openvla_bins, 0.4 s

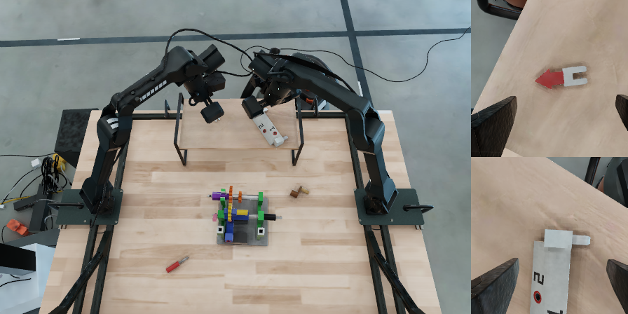R 97 -161 990, -20 23 95, 85 -45 29, 67. L -91 -164 1003, 20 33 92, 49 78 -39, 77. Camera 1042, -2 -43 -90

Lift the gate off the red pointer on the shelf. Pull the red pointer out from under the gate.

129 122 131 129 131 134 217 129 129 128 128 127 128 250
